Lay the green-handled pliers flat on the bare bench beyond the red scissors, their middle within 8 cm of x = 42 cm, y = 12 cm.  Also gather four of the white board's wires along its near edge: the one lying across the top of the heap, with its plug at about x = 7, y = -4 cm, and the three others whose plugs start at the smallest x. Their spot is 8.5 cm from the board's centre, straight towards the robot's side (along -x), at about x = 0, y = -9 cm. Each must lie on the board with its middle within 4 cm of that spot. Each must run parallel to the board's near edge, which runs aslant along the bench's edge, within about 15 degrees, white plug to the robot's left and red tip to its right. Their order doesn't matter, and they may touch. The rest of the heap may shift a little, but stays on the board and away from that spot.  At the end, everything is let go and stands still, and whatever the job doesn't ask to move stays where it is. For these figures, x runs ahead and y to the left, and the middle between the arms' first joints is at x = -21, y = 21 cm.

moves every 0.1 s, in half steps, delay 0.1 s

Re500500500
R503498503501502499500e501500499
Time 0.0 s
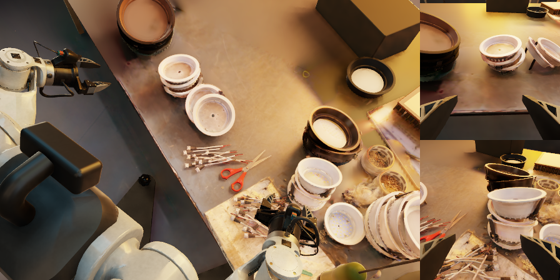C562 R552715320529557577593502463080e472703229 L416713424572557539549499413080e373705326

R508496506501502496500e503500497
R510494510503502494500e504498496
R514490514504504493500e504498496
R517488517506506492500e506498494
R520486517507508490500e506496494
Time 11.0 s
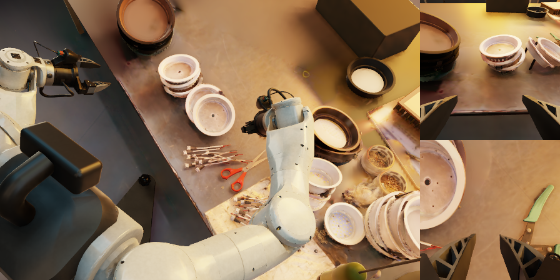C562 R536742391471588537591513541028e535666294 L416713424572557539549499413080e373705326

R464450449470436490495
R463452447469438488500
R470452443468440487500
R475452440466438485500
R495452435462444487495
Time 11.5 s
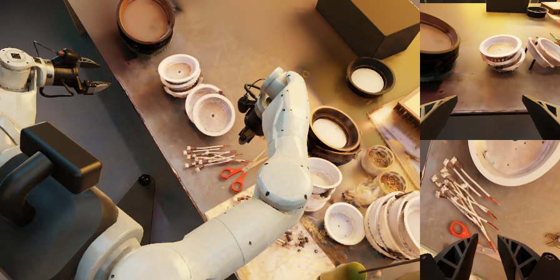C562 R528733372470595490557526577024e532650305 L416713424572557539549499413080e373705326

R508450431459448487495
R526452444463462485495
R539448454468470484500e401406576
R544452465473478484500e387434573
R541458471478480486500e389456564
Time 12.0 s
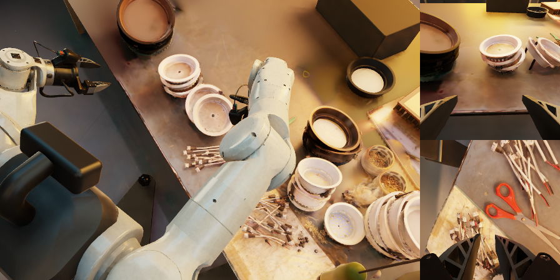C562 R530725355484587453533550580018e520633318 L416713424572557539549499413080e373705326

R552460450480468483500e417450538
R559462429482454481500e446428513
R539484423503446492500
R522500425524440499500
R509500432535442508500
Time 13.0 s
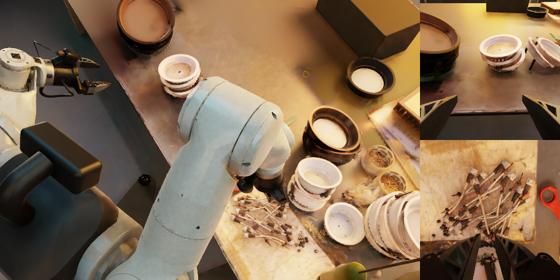C562 R543727326513598486455518587018e508594307 L416713424572557539549499413080e373705326

R492514466519474523500
R493510476511486514500
R496504496507494507500
hold
hold
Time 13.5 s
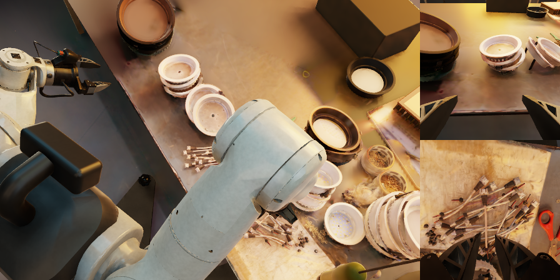C562 R542729320501600500439500579018e518593298 L416713424572557539549499413080e373705326

hold
hold
R503518497499500501500e497516523
R513556496496500504500e485552571
R516588496493496504500e473588607
R504582496491492503500e472584592
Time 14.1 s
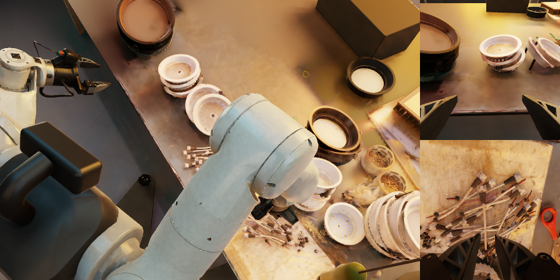C562 R544735321498600501440498580018e517597303 L416713424572557539549499413080e373705326

R494546494493492501500e484546546
R496514496
hold
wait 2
R501518499
R501536499
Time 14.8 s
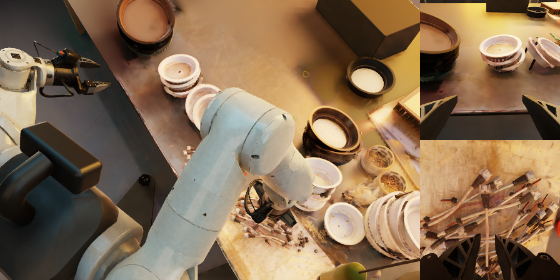C562 R544744320497600498437500578018e514607314 L416713424572557539549499413080e373705326

R497540497
R494534497
R496520499500500500482
R497508500500500500482
R497502500500500500493
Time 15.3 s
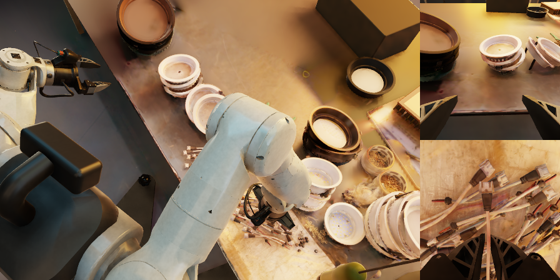C562 R544750320498600498437500578005e516612315 L416713424572557539549499413080e373705326

hold
hold
hold
R497488500
R500474500
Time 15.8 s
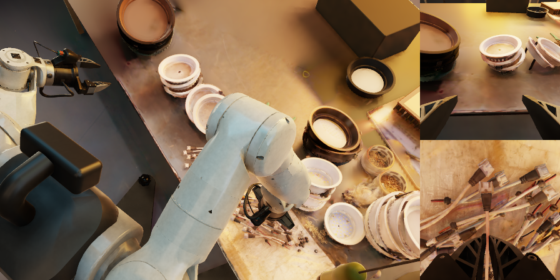C562 R544750320498600497437500578003e516612315 L416713424572557539549499413080e373705326

R503462503
R503460503
R504474501
R504488501
hold
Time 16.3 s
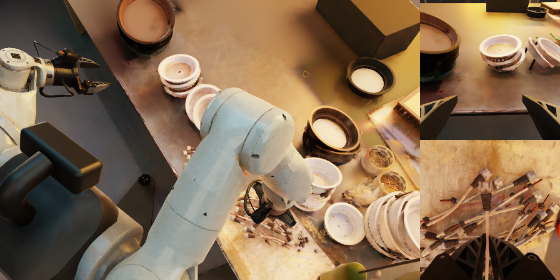C562 R544744320498600498437500578003e514607314 L416713424572557539549499413080e373705326

hold
hold
R497498494500508500498
R494500489500516500498
R486502474499534501498
R481502463499550501498
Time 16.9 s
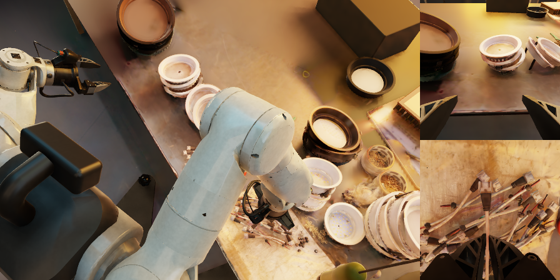C562 R543744318497600498445500583003e514606313 L416713424572557539549499413080e373705326

R475502454500562503498
R472502452500568503498
R471502447500568503498
R470500449500568503498
R470500449500568503498
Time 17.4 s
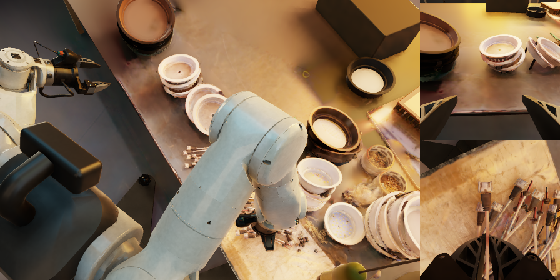C562 R536744307495600500499500600003e518604309 L416713424572557539549499413080e373705326

R470502449500568503498
R471502447501570504498
R468502447501570504498
R468502450501568504498
R468504450501568504498
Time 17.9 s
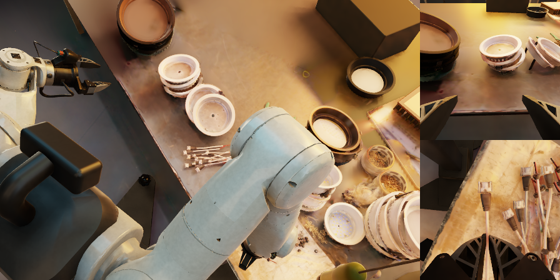C562 R529745294494600504557500582003e525602300 L416713424572557539549499413080e373705326

R472506457501558501498
R475508463501550501498
R483526477501530501498
R490544484500516503498
R493542493500506503498
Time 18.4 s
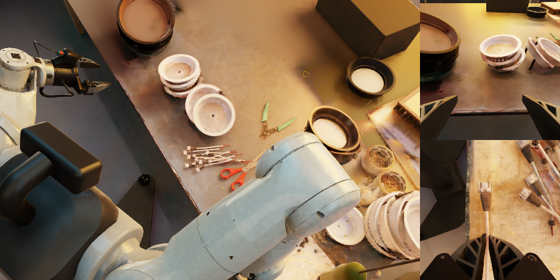C562 R524748286496600508585499552003e532605292 L416713424572557539549499413080e373705326

R494530494
R496516499499500501514
R499506499500500500509
R500502500500500500506
hold
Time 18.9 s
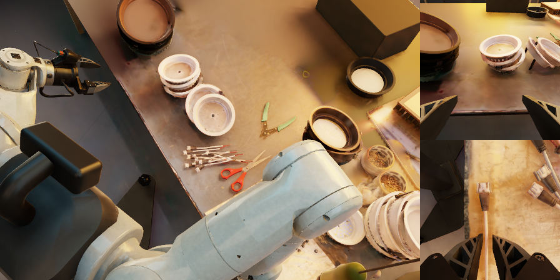C562 R524753286495600508586500551011e535611293 L416713424572557539549499413080e373705326

hold
hold
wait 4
R500486500
R500470500
R507458507500492500500
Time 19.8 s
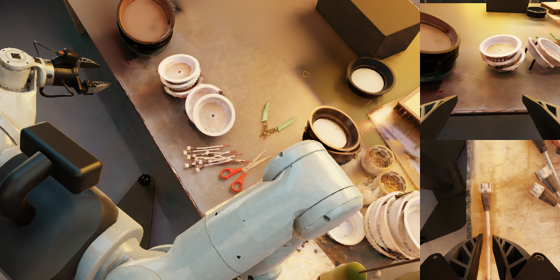C562 R523752285495600508586501551011e535610293 L416713424572557539549499413080e373705326

R514452514500484497500
R528468529501466496500
R535484536499452496500
R545496543497442494500
R546498550499434496500
